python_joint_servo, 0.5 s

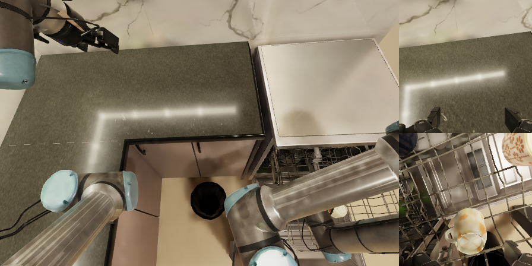R joints 25 -35 142 -190 -80 -146, 321 -446 628, 7 20 -98, -100 -1 -7, 88. L joints -79 -54 -114 -75 86 -171, 374 283 1264, 45 10 -89, 19 -98 -1, 88. Camera 33 -155 1662, 40 21 -89, 33 -94 -7
right.servo_j([0.440, -0.609, 2.480, -3.317, -1.395, -2.551])
right.gripper.move(0.088)
left.servo_j([-1.382, -0.938, -1.997, -1.306, 1.501, -2.983])
left.gripper.move(0.088)

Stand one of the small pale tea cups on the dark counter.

right.servo_j([0.423, -0.506, 2.445, -3.371, -1.368, -2.572])
left.servo_j([-1.390, -0.934, -2.004, -1.302, 1.505, -2.991])
